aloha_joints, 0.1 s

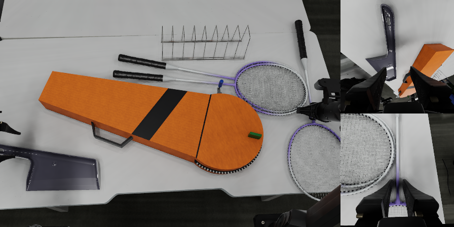R joints -32 115 -60 31 20 -58, 370 -507 16, 39 -3 -92, -10 -100 -1, 25. L joints 42 100 -58 -26 63 -24, 267 410 114, 16 -38 -91, 95 -19 25, 58. Camera -1 6 908, 39 -4 -92, -5 -100 2
[0.740, 1.742, -1.006, -0.450, 1.105, -0.423, 0.58, -0.554, 2.011, -1.052, 0.547, 0.355, -1.017, 0.25]

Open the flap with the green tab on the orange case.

[0.740, 1.742, -1.006, -0.450, 1.105, -0.423, 0.58, -0.552, 2.006, -1.053, 0.523, 0.364, -0.991, 0.26]
